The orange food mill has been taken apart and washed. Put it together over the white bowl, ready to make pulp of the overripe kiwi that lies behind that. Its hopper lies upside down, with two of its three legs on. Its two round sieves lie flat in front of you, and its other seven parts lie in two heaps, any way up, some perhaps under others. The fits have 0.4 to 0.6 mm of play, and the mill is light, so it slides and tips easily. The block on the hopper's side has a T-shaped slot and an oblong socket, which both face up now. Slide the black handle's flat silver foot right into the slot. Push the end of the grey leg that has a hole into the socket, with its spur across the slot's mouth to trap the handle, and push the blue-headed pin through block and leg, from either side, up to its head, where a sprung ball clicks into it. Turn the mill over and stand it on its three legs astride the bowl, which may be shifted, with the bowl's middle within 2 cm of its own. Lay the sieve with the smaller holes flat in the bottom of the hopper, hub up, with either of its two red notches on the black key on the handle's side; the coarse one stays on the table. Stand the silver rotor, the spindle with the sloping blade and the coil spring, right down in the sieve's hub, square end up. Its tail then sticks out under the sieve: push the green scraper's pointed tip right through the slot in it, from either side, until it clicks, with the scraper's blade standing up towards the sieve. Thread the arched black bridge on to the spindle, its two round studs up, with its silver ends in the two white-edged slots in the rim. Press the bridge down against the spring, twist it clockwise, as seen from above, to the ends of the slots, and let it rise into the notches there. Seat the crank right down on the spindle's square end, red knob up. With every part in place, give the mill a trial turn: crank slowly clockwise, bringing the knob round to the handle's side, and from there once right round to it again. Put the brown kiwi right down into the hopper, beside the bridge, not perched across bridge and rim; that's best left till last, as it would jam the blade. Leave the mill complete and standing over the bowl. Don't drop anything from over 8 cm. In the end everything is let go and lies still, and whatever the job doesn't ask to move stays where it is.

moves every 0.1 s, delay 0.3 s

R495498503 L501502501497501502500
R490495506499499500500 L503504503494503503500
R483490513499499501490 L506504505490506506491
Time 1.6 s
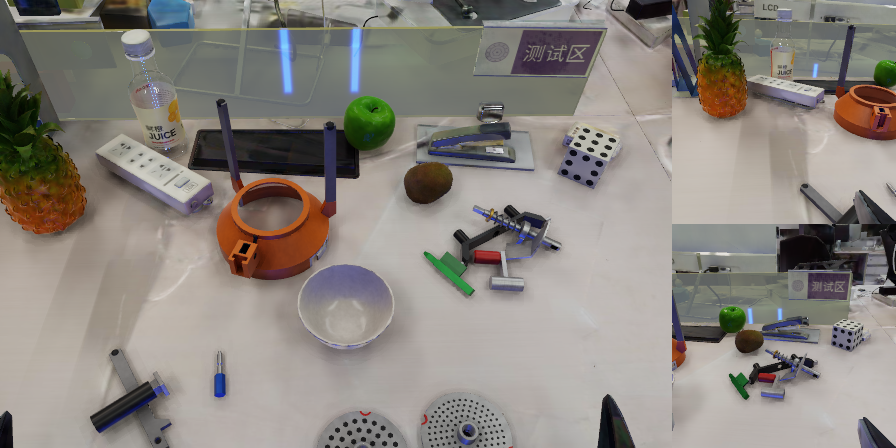C550 R566609296492503600600505508088 L424615296507510599600500493088

R479484519500499501490 L509503507487508508491
R476484523500499502488 L512505508486510510489
R476484525501500502493 L512507507485511510493
R474488527501500502489 L511507507485510510490
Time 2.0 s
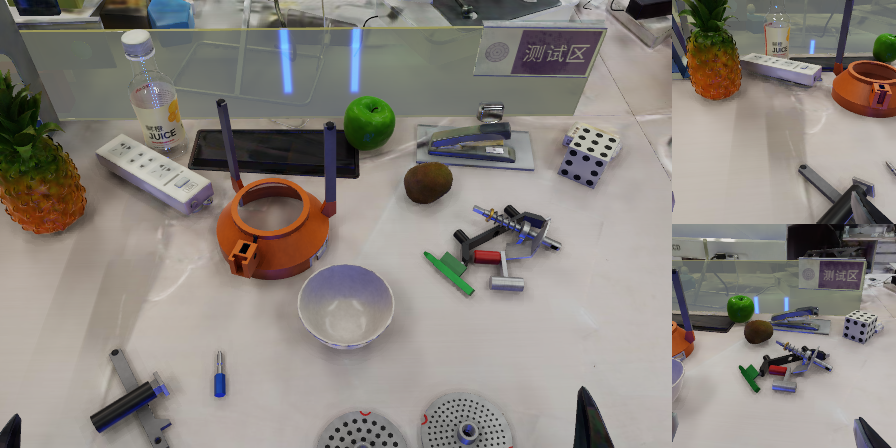C550 R560610299489509599599504511082 L425618298510523597599503489082

R474490528501500502492 L510506506486510509493
R481490521502500503500 L507504504490507507500
R481492521501499503493 L507504504491506506493
R478496524500499502493 L507504505490506507493
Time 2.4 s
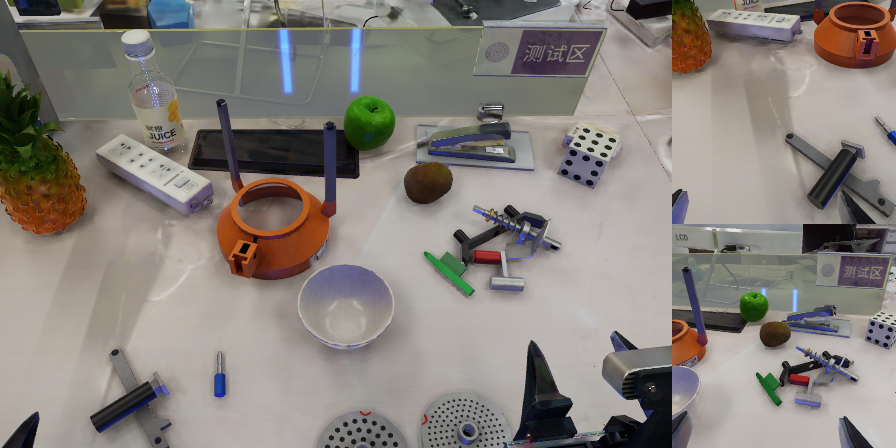C550 R550609309487514598599504513068 L429621300518544588596511475069

R476498525 L506504505490506507500
R477499526500499501492 L505504505490506507493
R477499528500499501493 L505504504490506507494
R475501529500499501500 L505504505490506507500
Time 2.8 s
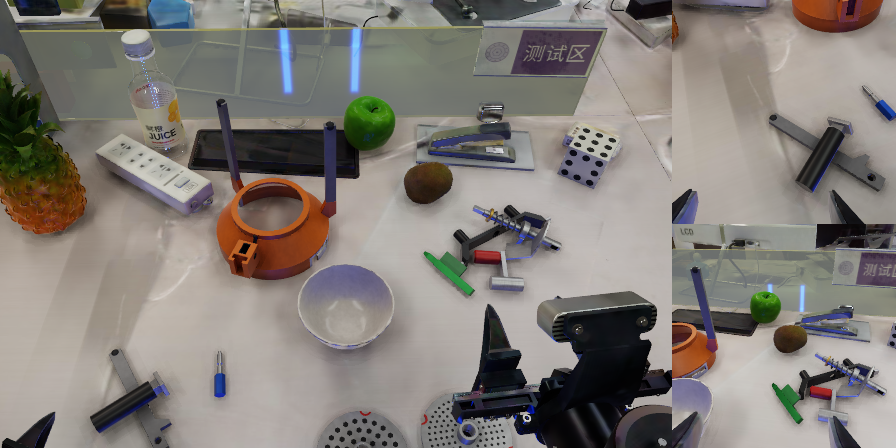C550 R542609317486516598599504514059 L432624302521557579593514465061

R484499518 L503502503494504505500
R485500519501499502493 L503503502493504505493
R481502524500499502493 L504503503491505505493
R476505529499499501500 L505504505490506506500
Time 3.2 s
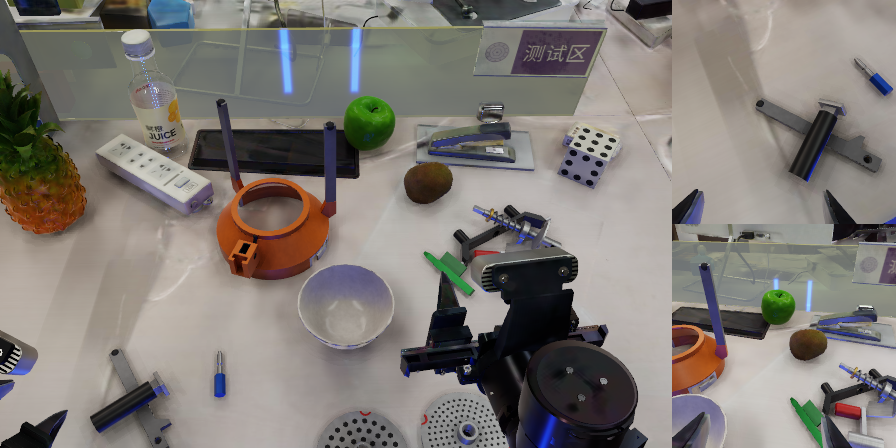C550 R533612327484519597599503515053 L434626303522569569589516457056

R484501518 L503503502493504505500
R484503518500499501500 L504503502493504505494
R481505524500498501500 L504503503492505505494
R476508529499498500500 L505504504490506506500
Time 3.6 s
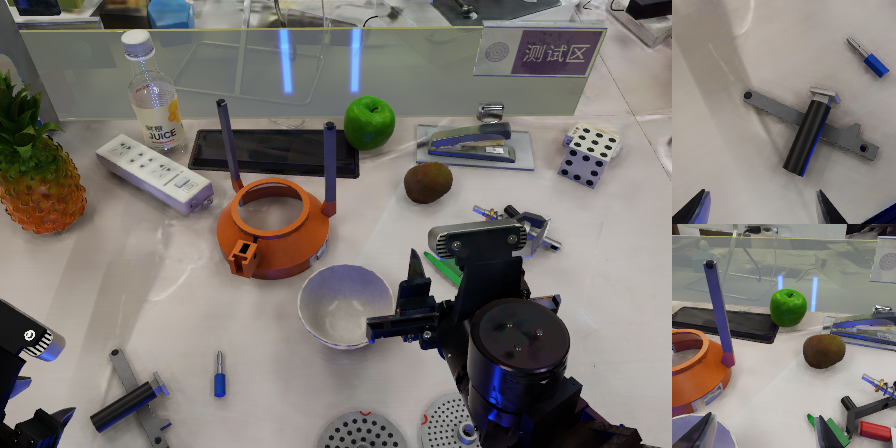C550 R526614336484520597599503516046 L436628305521577560585516450049

R484503518 L503502502493505505500
R485505518 L503503502493505505500
R481507523500499500500 L504504503491505505500
R477510528499498500500 L505505504489506506500
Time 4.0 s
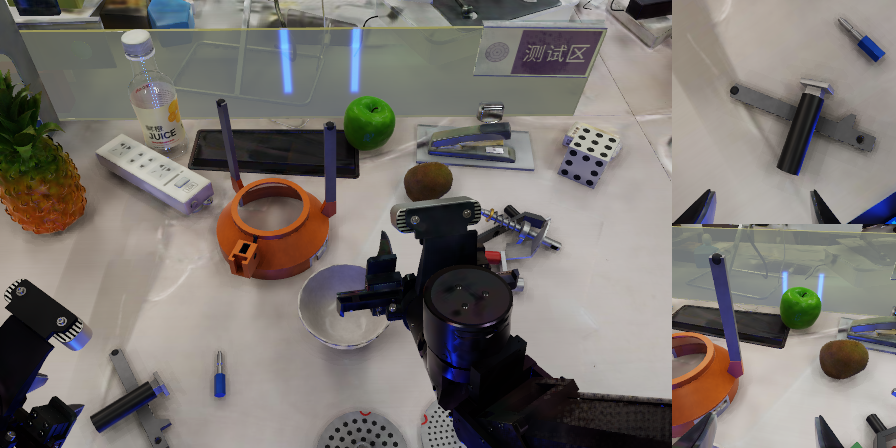C550 R520618345483522596599503517046 L438630306519585550581515443044

R484505518 L503502501493504505500
R485507518 L503503500493504505500
R482508523500499500500 L504504502491505506500
R480511526499499500500 L504504503489506506500
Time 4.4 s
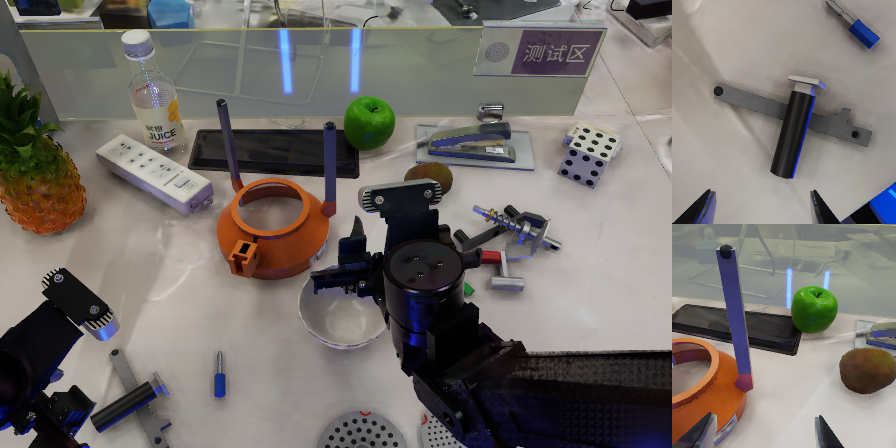C550 R513622354482523596598502518046 L440632308517591539576513436044

R485507518 L502502500492504504500
R489505515499498500500 L502503500492504504500
R490504515 L503503501492505505500
R491505514 L503503501492505505500
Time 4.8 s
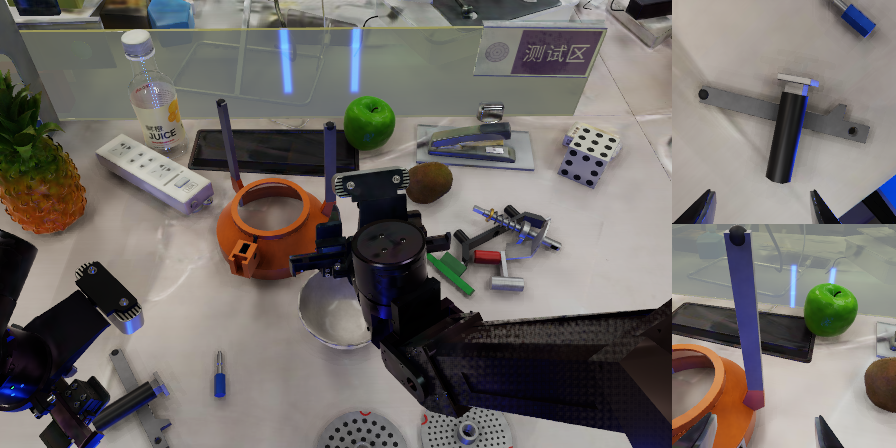C550 R508627362482525595598502518046 L442634309513595528571511431044

R494504512 L503502499493504505500
R495501509 L501501499494503504500
R497499506 L501502500493503504500
R498498503 L502503501491504504500
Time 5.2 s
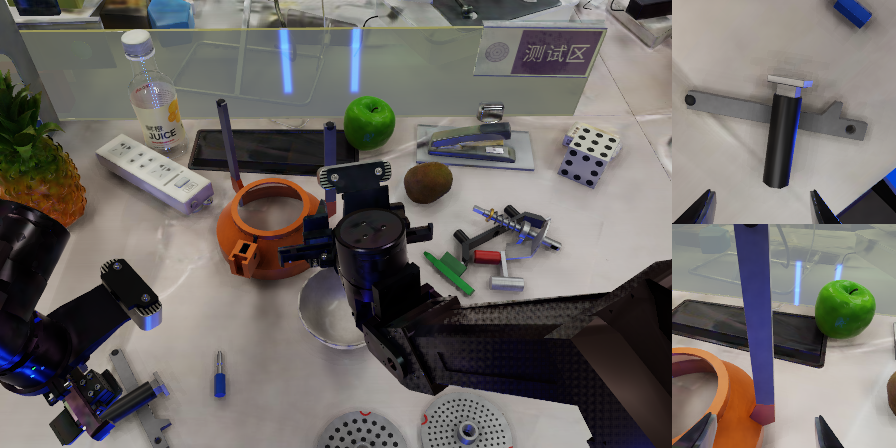C550 R504630367481526595598502520046 L443635310509598519567508426044

R499497502 L503503500490505505500
R499496502 L503502499491505505500
R499496502 L502501498492505505500
R499497501 L501501499493504504500
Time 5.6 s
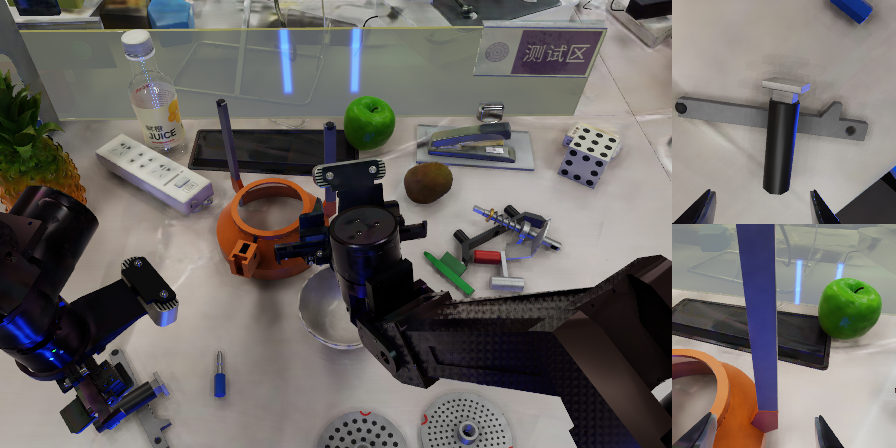C550 R503631369481526595598502520046 L444637312505599510564504423044

R500497501 L500500498495503503500
R500497501 L499499497497501502500
R500497501 L499498497
R499497501 L499498498
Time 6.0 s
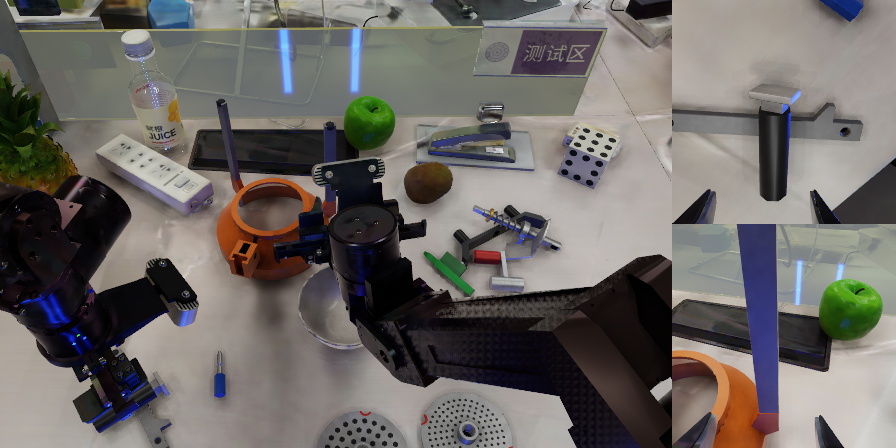C550 R503631369480526595598502520046 L446638312500600501559500419044

R500498500 L499498497
L498498497
L499498498
hold
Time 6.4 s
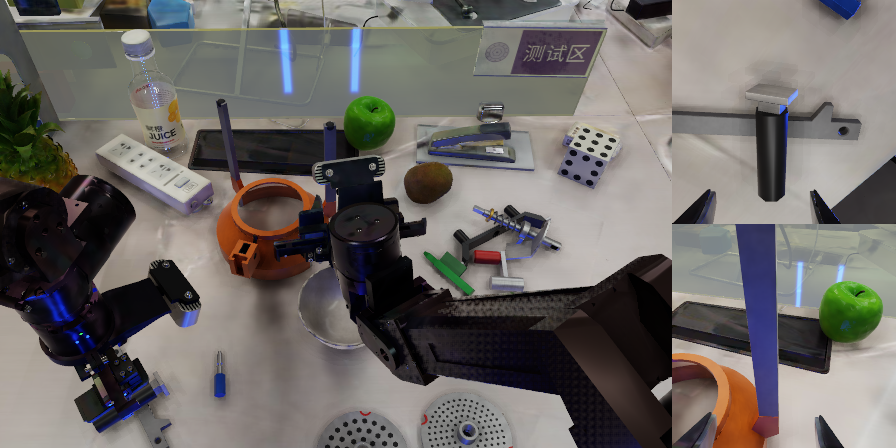C550 R503630369480525595598502520046 L446638312500600499559500419044

hold
hold
hold
hold
